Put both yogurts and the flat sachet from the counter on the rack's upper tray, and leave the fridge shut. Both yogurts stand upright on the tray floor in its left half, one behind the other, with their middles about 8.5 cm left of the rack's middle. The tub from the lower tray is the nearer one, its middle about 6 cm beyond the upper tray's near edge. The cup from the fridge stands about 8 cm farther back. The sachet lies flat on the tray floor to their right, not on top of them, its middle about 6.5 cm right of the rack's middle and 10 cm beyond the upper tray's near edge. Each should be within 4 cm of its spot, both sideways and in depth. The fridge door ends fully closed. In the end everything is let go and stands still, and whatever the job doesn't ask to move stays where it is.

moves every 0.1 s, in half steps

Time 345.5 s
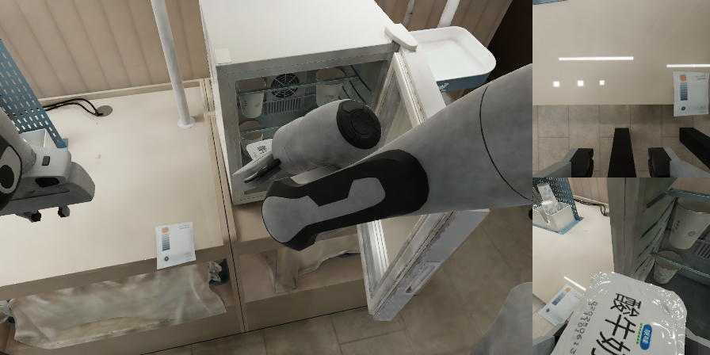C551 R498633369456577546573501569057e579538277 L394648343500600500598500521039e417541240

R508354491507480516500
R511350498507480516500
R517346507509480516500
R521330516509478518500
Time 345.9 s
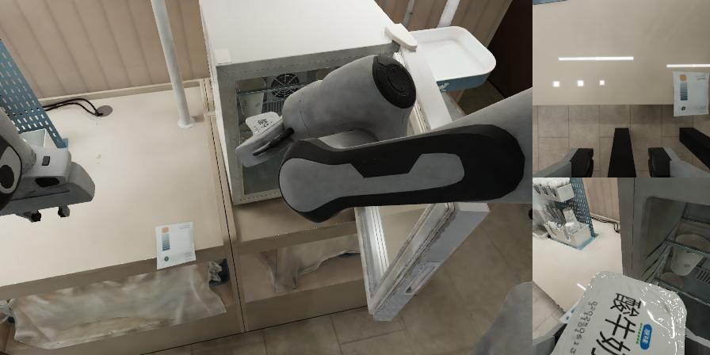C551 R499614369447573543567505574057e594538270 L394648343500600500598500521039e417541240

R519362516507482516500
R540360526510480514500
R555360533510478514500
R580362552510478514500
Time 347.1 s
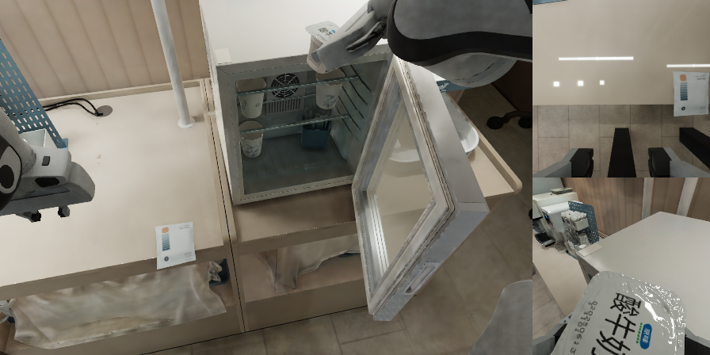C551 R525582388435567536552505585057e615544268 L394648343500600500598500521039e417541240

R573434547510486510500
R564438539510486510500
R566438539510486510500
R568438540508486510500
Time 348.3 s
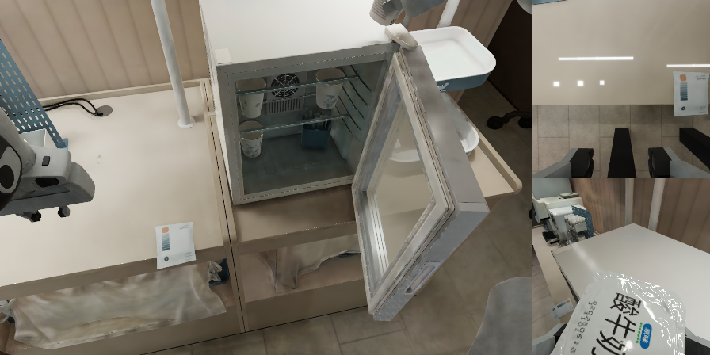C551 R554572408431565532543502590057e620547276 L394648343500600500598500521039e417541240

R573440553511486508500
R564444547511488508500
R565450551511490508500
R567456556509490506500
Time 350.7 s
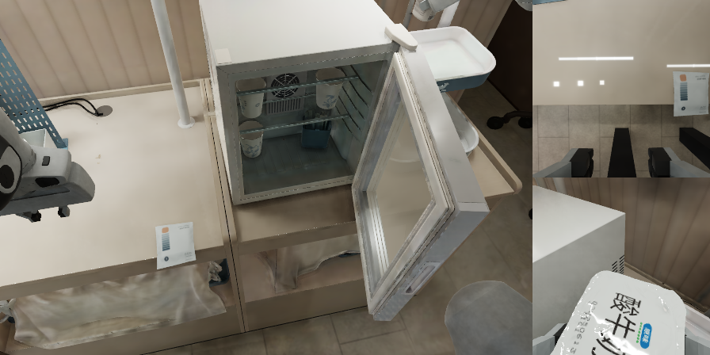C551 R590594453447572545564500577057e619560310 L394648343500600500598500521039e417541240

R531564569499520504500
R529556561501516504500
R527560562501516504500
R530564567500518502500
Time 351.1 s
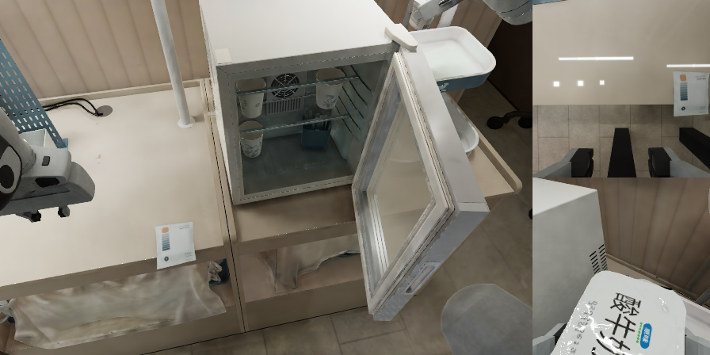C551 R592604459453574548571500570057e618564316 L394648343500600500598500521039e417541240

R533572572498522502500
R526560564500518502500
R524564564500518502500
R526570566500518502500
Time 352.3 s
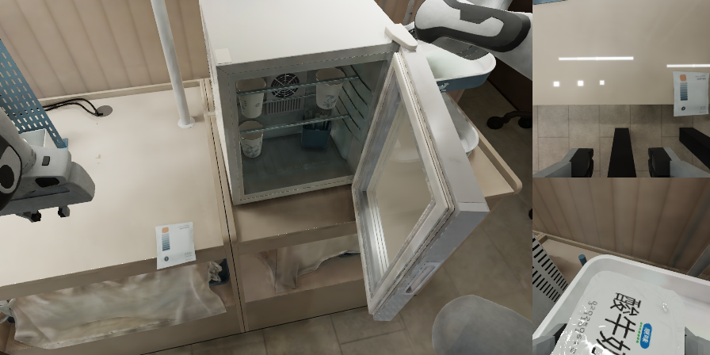C551 R594633477466578553584500554057e613581333 L394648343500600500598500521039e417541240

R504562531
R509554526
R512546523
R514540521
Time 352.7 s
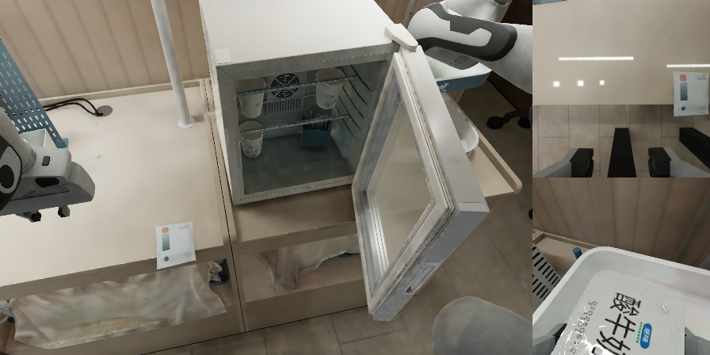C551 R593640479466577553585501553057e613585335 L394648343500600500598500521039e417541240

R515536519
R515534517
R515534517
R515536515
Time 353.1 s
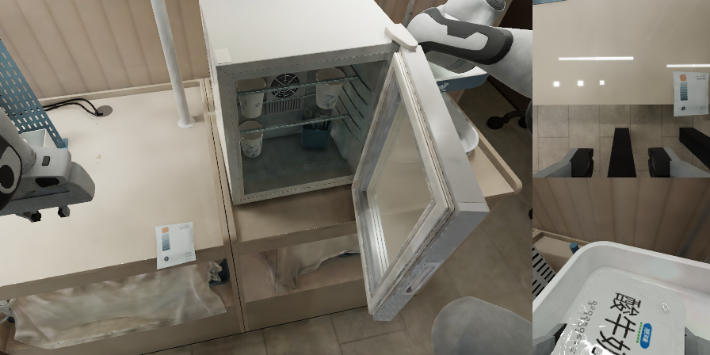C551 R593642479466577553585501553057e613586336 L394648343500600500598500521039e417541240

R515532515
R515528515
R515522515
R516518513
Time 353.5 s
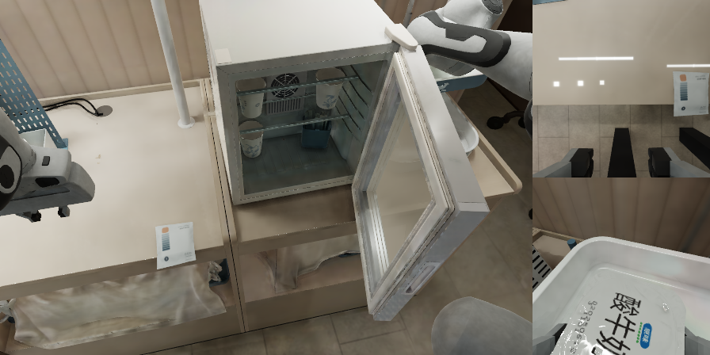C551 R593644479466577553585501553057e613587336 L394648343500600500598500521039e417541240

R516518513
R516518513
R514516513
R510514510
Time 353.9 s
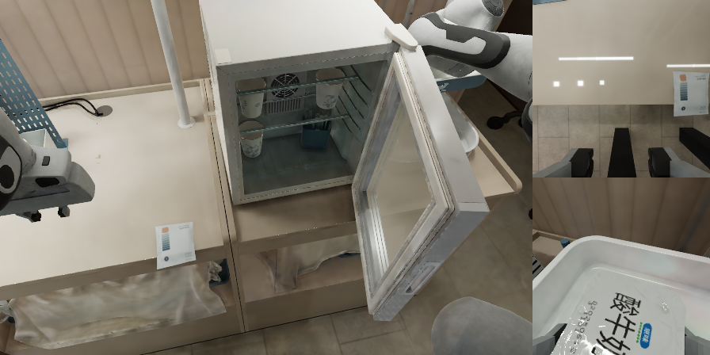C551 R594645480466577555585501552057e613589337 L394648343500600500598500521039e417541240

R505512505
R502512500
R498512498
R499512496
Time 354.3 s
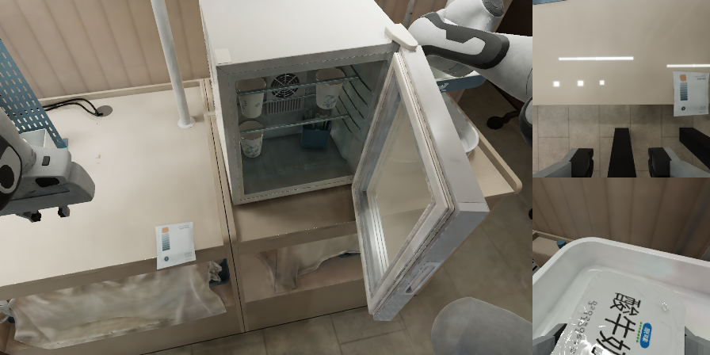C551 R595645481466576555585500553057e613590338 L394648343500600500598500521039e417541240

R499510496
R499510496
R499510496
R499510496
R499510496
R499510496
R499510496
R499510496498500500521
R499510496498500500521
R501506496498500500513
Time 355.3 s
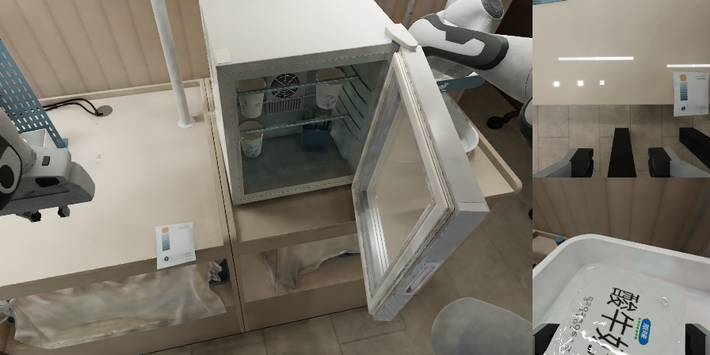C551 R595646481466576555585500553079e613590338 L394648343500600500598500521039e417541240

R499502496
R496502497
R496502497
R496502497
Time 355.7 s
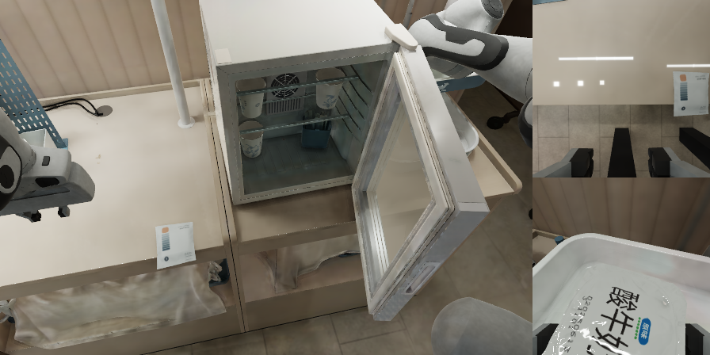C551 R595646481466576555585500553077e613590338 L394648343500600500598500521039e417541240

R496500497
R496500497
R496500497
R498498498
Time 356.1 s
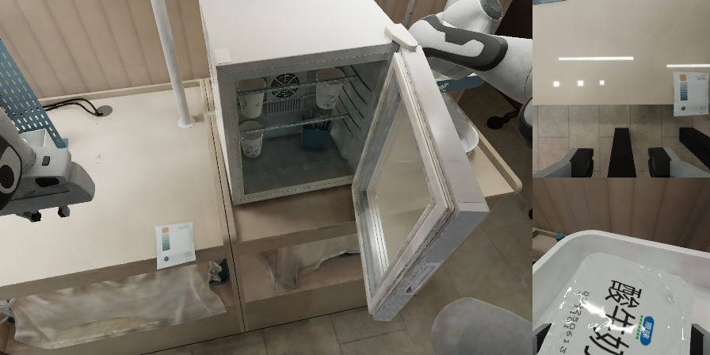C551 R594647481466577554585501553077e613591338 L394648343500600500598500521039e417541240

R500494498
R502488498
R502486498
R504486499
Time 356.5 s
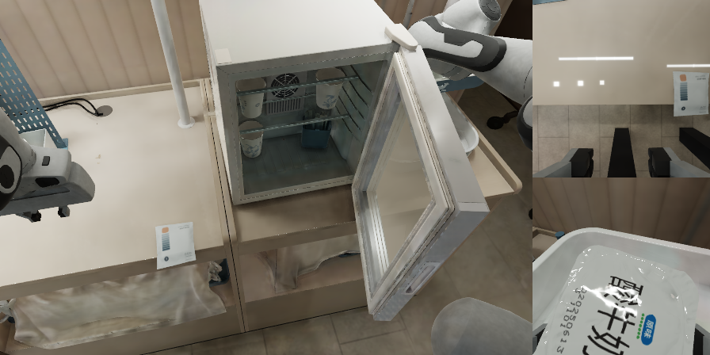C551 R594648481466577554585501553077e613591338 L394648343500600500598500521039e417541240

R504486499
R504488499
R502488498
R502492498
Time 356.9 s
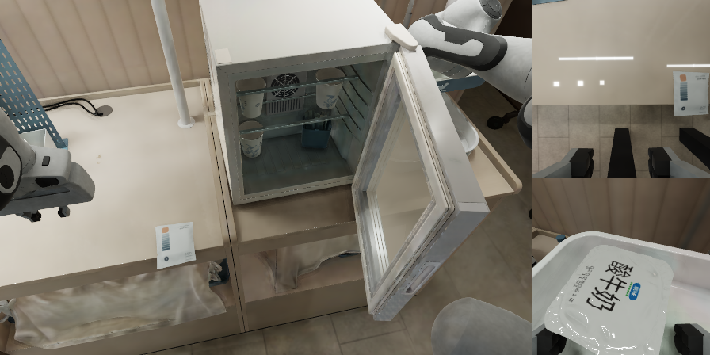C551 R594647481466577554585500553077e613590338 L394648343500600500598500521039e417541240

R502496498
hold
R500504498
R500504498
R500504498
R500504498
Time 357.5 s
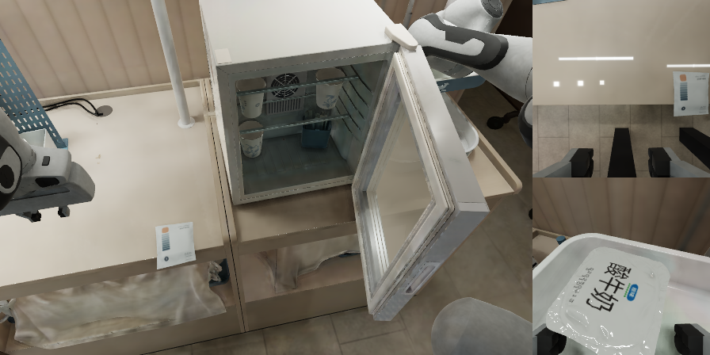C551 R595646481466577555585500553077e613590338 L394648343500600500598500521039e417541240

hold
hold
hold
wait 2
R509496483
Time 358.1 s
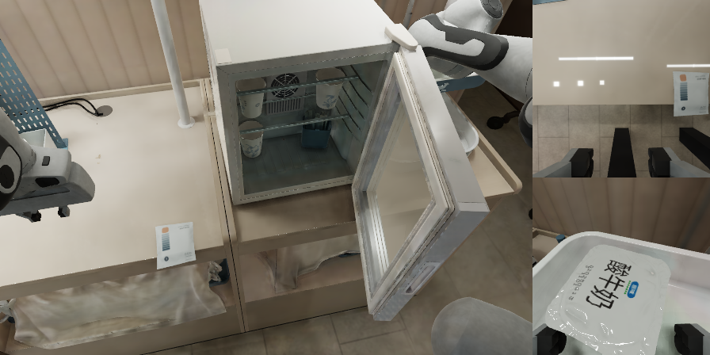C551 R595646481466577554585500553077e613590337 L394648343500600500598500521039e417541240

R517492467
R526482452
R530470441
R529438436
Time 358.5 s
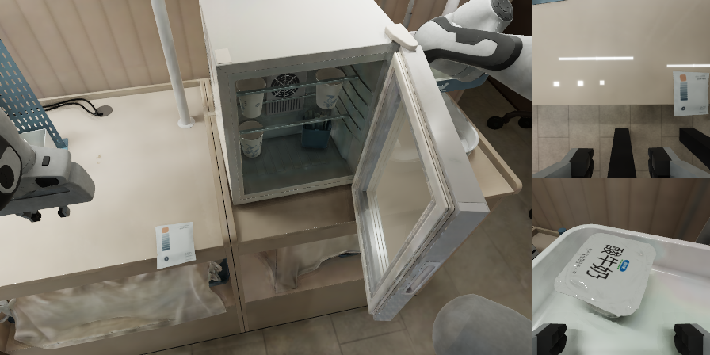C551 R599645476467577555586500552077e617585333 L394648343500600500598500521039e417541240

R527412436
R522394429499494504500
R517388422499492506500
R505406411498488512500
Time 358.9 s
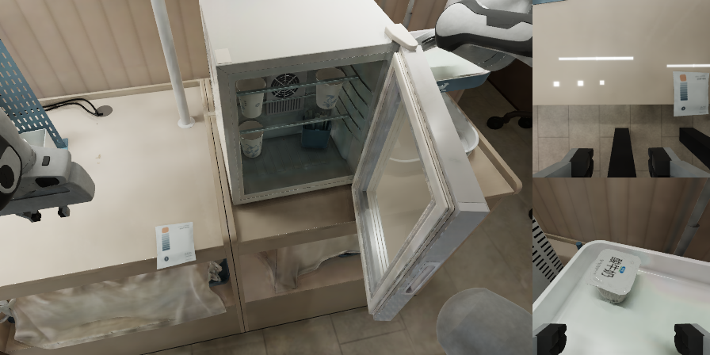C551 R604630467466576555585501552077e622575323 L394648343500600500598500521039e417541240

R496426404497484516500
R488444402499480518500e547456413
R488466424499482514500e539474434
R486466426501482516500
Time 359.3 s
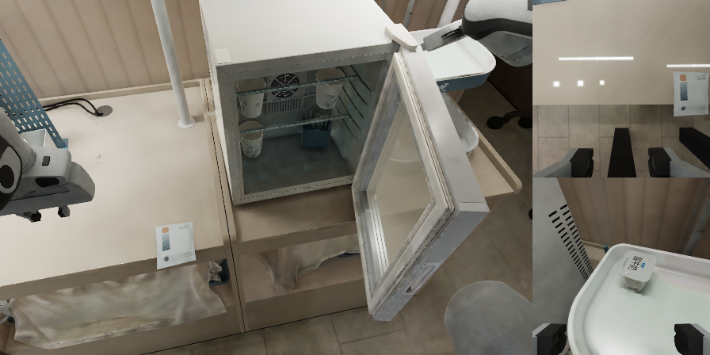C551 R604621454457575551582507557077e627567312 L394648343500600500598500521039e417541240

R486462424502482519500
R483454417502480523500
R487456432502484519500
R491454431503484517500
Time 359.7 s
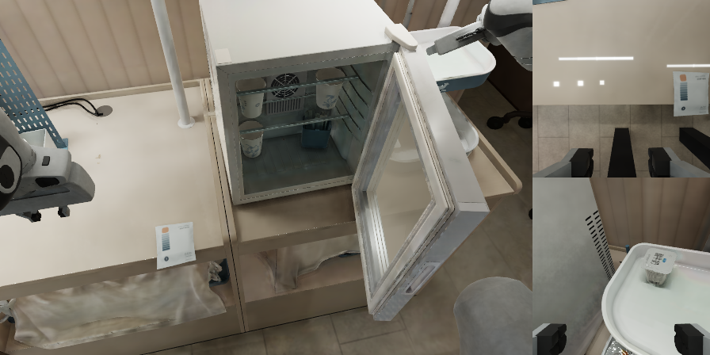C551 R602617443448571547576515563077e632565302 L394648343500600500598500521039e417541240

R487450428502482519500
R485444420504480521500
R490450435505484517500
R492450433507484518500
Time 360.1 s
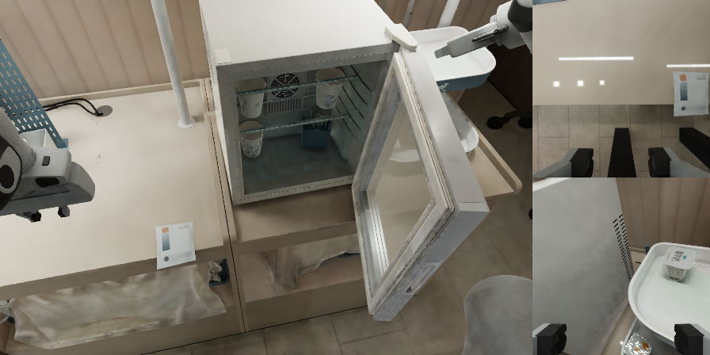C551 R601612432440568542571521567077e635563293 L394648343500600500598500521039e417541240

R491450429506484520500e533506433
R489444420506482522500
R492448437506484520500
R494446434509484518500
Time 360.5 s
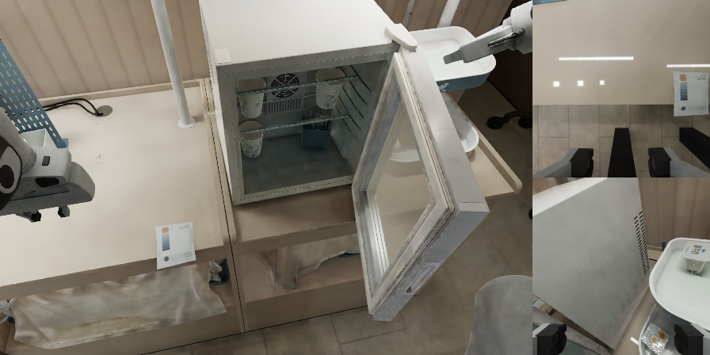C551 R600609420436567536566525570077e637561283 L394648343500600500598500521039e417541240

R495446430509484518500
R491444419509484518500
R494448436509486516500
R495448430510488514495
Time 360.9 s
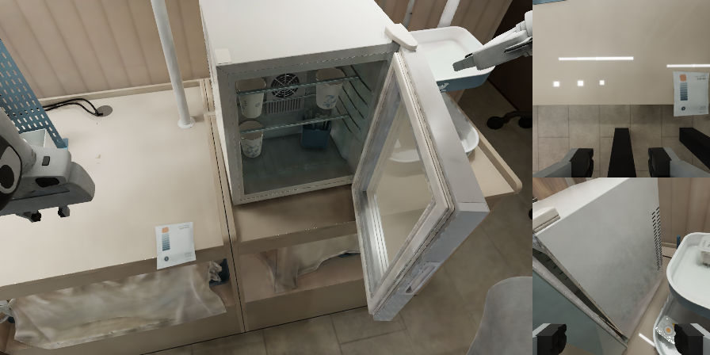C551 R599606409433567532562528573076e638560274 L394648343500600500598500521039e417541240

R496450426510488510495
R494448413509486508493
R497450430511488508493
R500452427509490504495
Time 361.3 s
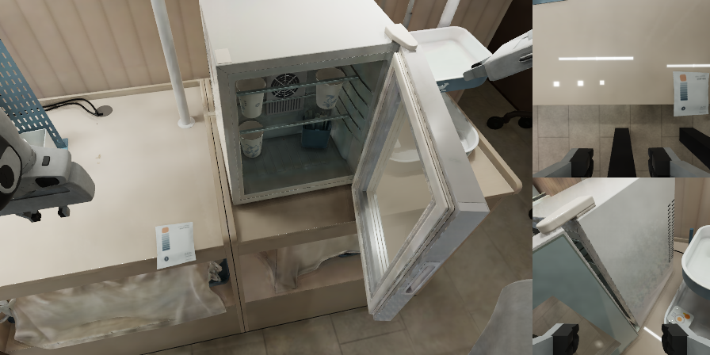C551 R598604398433568528560529575061e637559264 L394648343500600500598500521039e417541240

R501456421510490500493
R499456410509490494493
R502458427509492496493
R503460423510494490493
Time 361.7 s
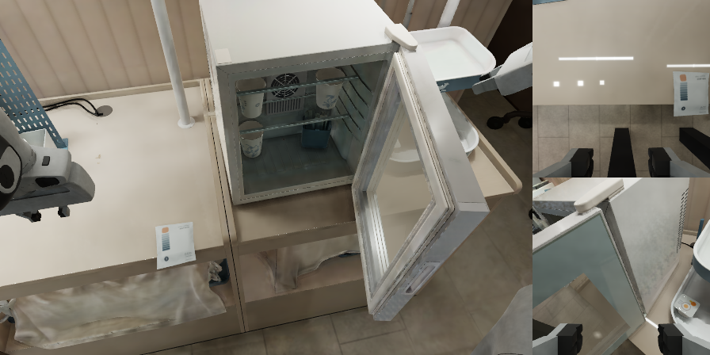C551 R598603387436572525560526576046e634558253 L394648343500600500598500521039e417541240

R504464417509496485493
R504464407508496481493
R503462423507496487493
R505464420507498485493
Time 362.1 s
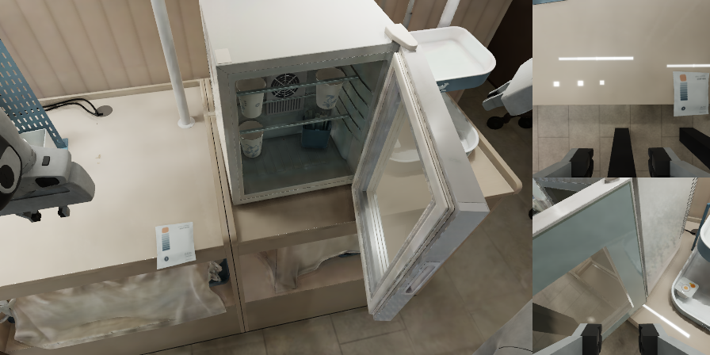C551 R598603375445580523562521576030e629558242 L394648343500600500598500521039e417541240

R506466416508498481493
R504466405507498477493
R503464423509498483493
R501464419510498481493
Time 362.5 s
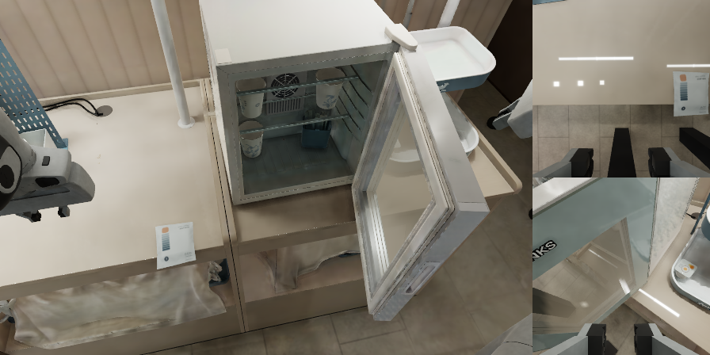C551 R599604363455587521564515576012e624559232 L394648343500600500598500521039e417541240

R502466415508498479493
R500468404507498475495
R499466422510498481494
R484464424511498484500
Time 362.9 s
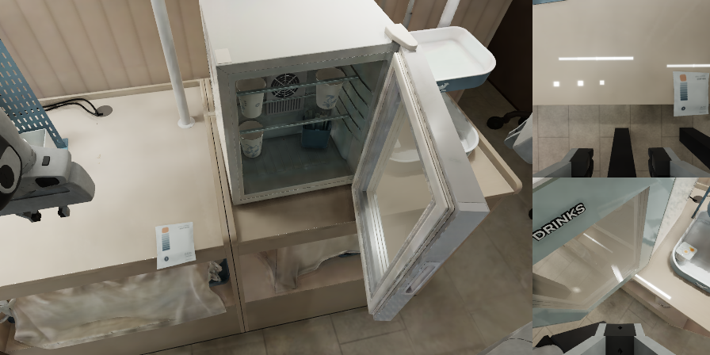C551 R598604351467593518565508575003e620563222 L394648343500600500598500521039e417541240

R468464423509498483500
R466464432509498485495
R450462442510500490495
R438462451511502494500
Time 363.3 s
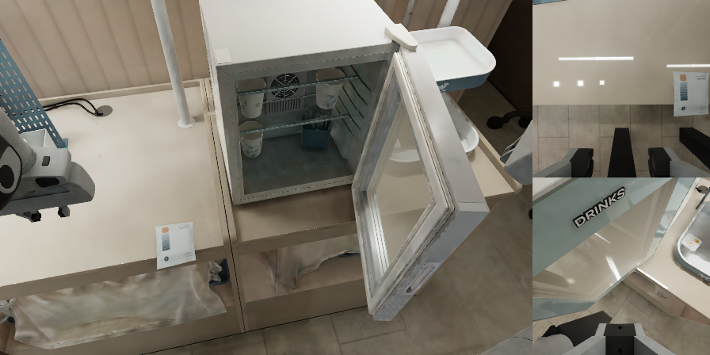C551 R592604343475595517566504575000e616567215 L394648343500600500598500521039e417541240

R425462457511502498500
R415460457510502500500
R406458459509500504500
R402456461509500506500
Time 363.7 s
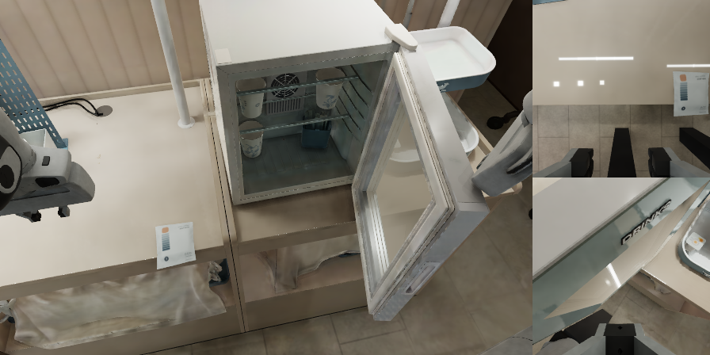C551 R583603339480596518569501572000e615570212 L394648343500600500598500521039e417541240

R396456468509502508500e505520487
R393460473509506508500e503510493
R392462481509508508500
R421462489511504508500
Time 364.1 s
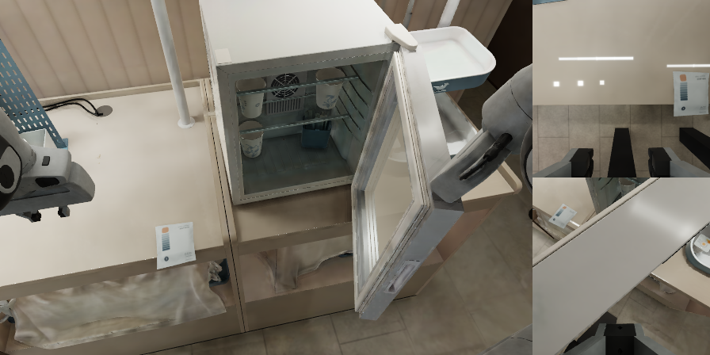C551 R567603335483597519573500568000e614569212 L394648343500600500598500521039e417541240

R419464499509504508500
R409464505508506510500
R394464512506508509500
R408466513507504507500
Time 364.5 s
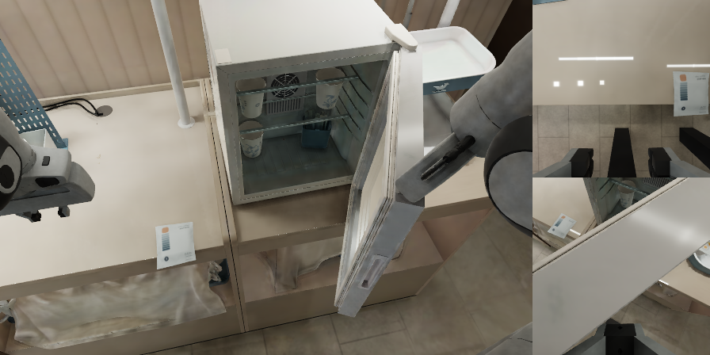C551 R557602335483596522578499563000e613567213 L394648343500600500598500521039e417541240

R404466520505504507500
R399464525505506507500
R390464530503508505500
R405464527503504505500
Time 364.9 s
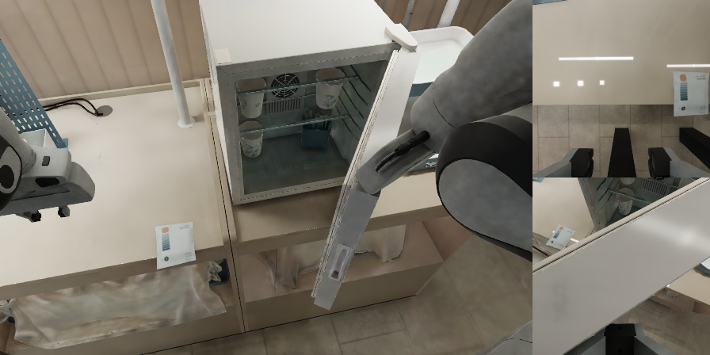C551 R547603337484596524583499556000e610561218 L394648343500600500598500521039e417541240

R402464534503502505500
R396464541503502505500
R387464547503504505500
R403464540503502505500
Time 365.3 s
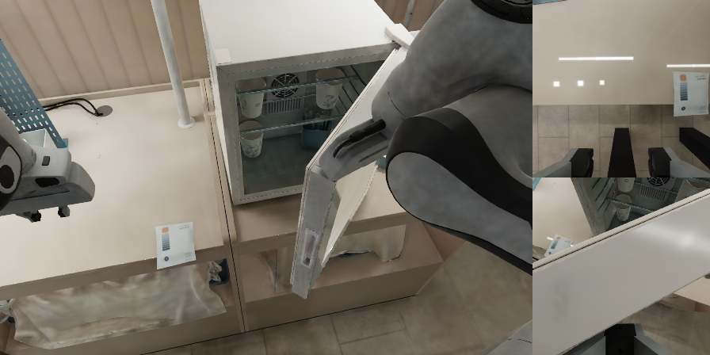C551 R537603342487596526586498551000e604553225 L394648343500600500598500521039e417541240

R399464548503502507500
R398464554503502507500
R393464561503504507500
R407462551503502505500
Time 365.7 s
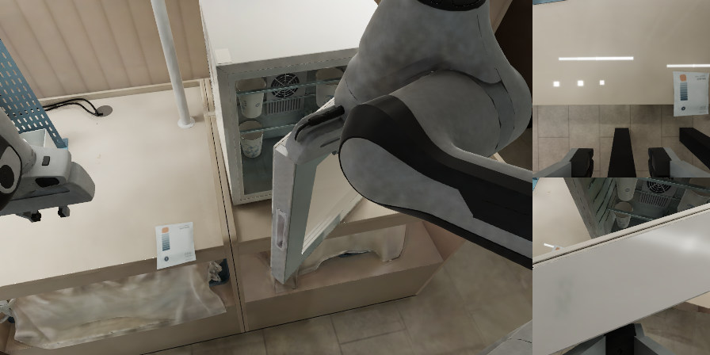C551 R527603348488596526589498546000e598546234 L394648343500600500598500521039e417541240

R409460560503504505500
R409458568503506505500
R408458576503510507500
R420456566505506505500
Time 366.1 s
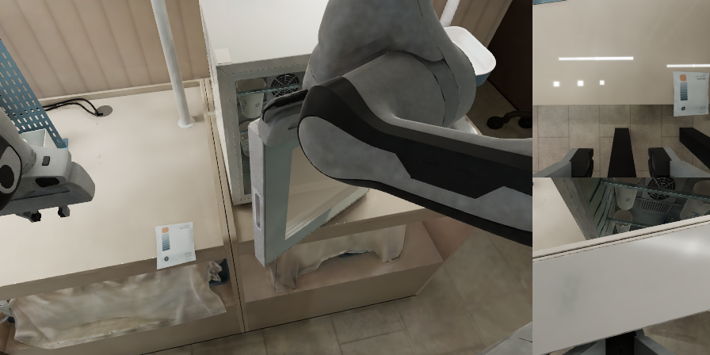C551 R518604356490596526592499540000e590541244 L394648343500600500598500521039e417541240

R421456572505506505500
R421456581505508505500
R423452583507508503500
R434452569507504503500
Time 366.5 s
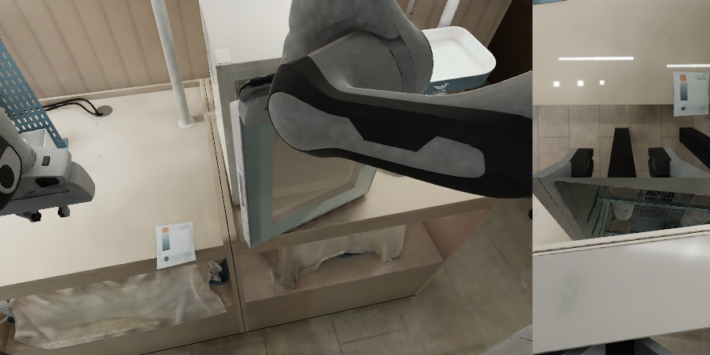C551 R511604366491596526594500534000e583538254 L394648343500600500598500521039e417541240

R439452564507502503500
R446452559507502503500
R449450553507502503500
R456450540509498504500
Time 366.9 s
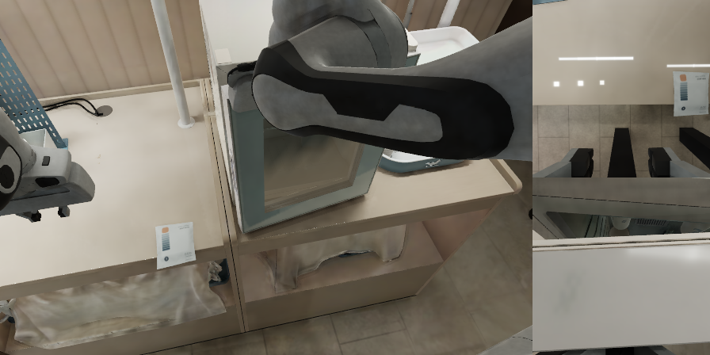C551 R508604373492596526595499530000e579537262 L394648343500600500598500521039e417541240

R456450536507498503500
R459450531509498504500
R460450529509498504500
R460450529507496503500
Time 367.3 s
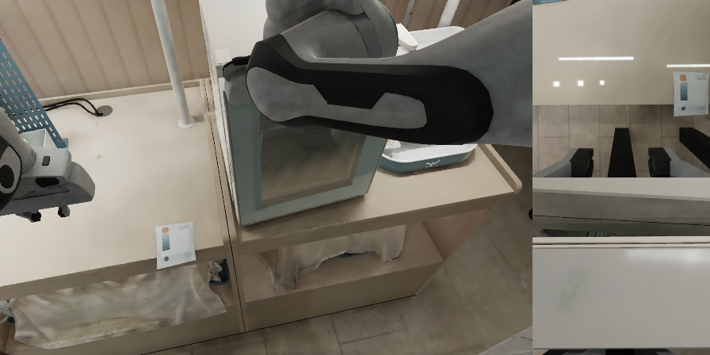C551 R506604376493596526596499528000e577537266 L394648343500600500598500521039e417541240

R460450529507496503500
R460450529507496503500
R460450529507498503500
R463450523507496503500
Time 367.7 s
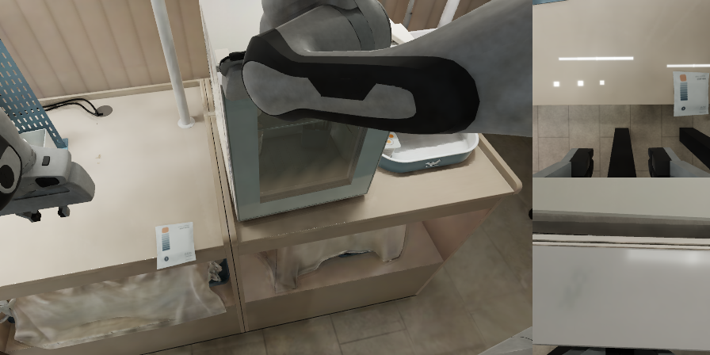C551 R505604379493596526596499527000e576537268 L394648343500600500598500521039e417541240

R466450518507496503500
R467450512507496503500
R469450510507494503500
R469450510507494503500
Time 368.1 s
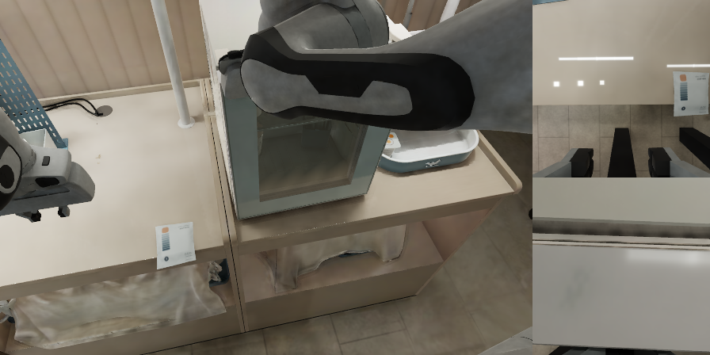C551 R505604380493596526596499527000e576537269 L394648343500600500598500521039e417541240

R469450510507494503500
R471452511507494503500
R475458512507496503500
R500500500500500500500
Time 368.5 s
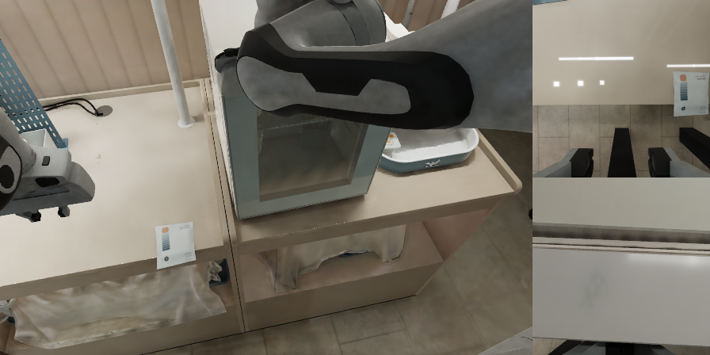C551 R504603379493596526596499528000e576537269 L394648343500600500598500521039e417541240

hold
hold
hold
R500496500
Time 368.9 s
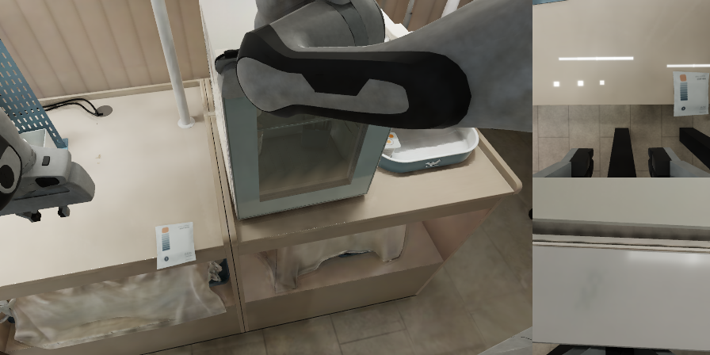C551 R504604379494596526596499527000e576537269 L394648343500600500598500521039e417541240

R498494500
R498492500
R498492500
R498492500
R498494500
R498494500
R498494500
R504486470
R507480442
R510478425
R488496414503494494540
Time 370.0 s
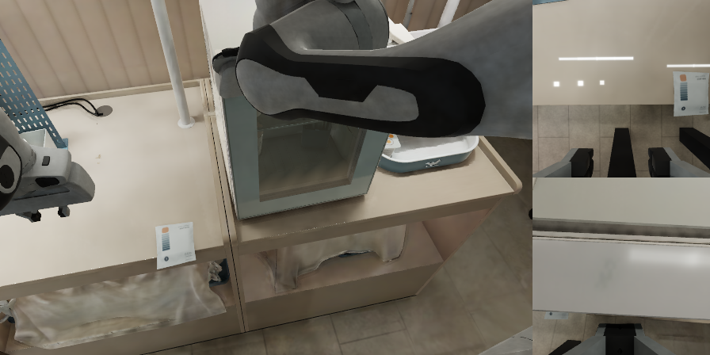C551 R503601376493596528596499528005e577537266 L394648343500600500598500521039e417541240

R466518414504490489540
R448534421507488485528
R435546437508486481507
R429548454510484481500
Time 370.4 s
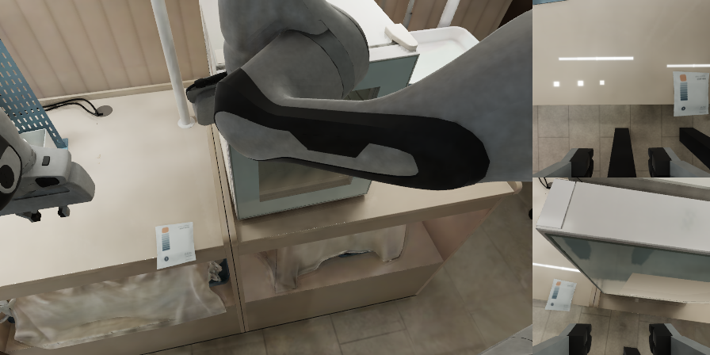C551 R494603365498594533593490534041e576537262 L394648343500600500598500521039e417541240

R423552467508484481500
R438546482505488487500
R435552488505486487500
R431552491507484483500
